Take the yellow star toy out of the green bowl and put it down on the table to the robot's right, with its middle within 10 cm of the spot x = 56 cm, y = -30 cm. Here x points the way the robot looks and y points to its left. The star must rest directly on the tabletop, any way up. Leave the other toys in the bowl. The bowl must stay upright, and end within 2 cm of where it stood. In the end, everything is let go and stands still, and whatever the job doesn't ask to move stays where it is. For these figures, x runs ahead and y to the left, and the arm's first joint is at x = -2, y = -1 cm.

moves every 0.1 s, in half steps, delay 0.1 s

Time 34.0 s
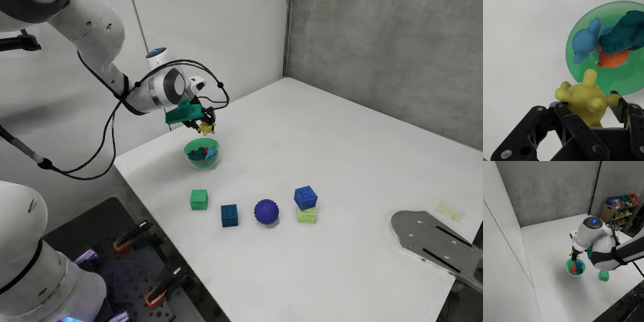C543 R462643448528594518404526511055e412510353

R555500434
R547496440498498506490
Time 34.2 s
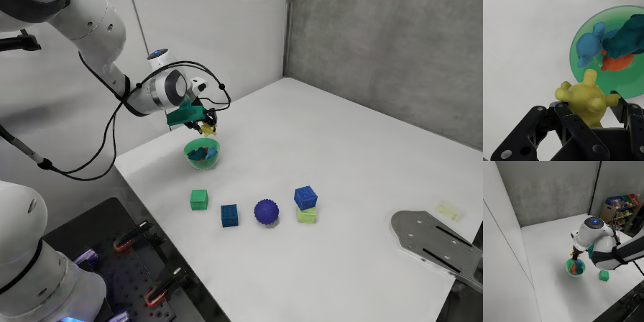C543 R463643447528594518404527512055e412510353

R549490437496496507490
R545486434496494507490
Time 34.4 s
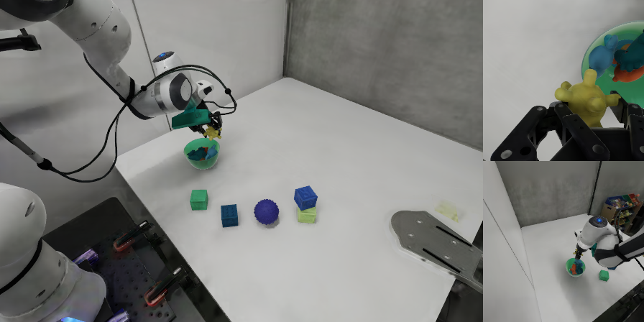C543 R470644441528594517404526513055e415509352

R547486428497494510490
R535486441498494508490
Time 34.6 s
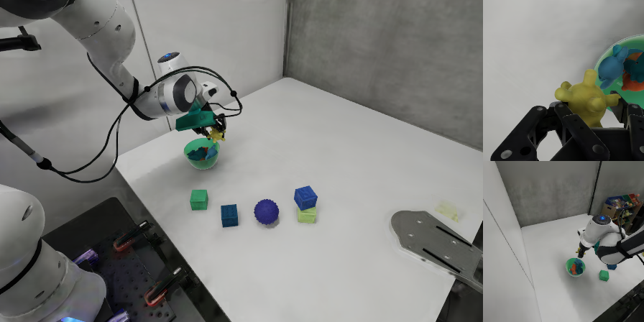C543 R474644436527595516404526512055e418507350

R536488437498494508490
R538488436498494508490
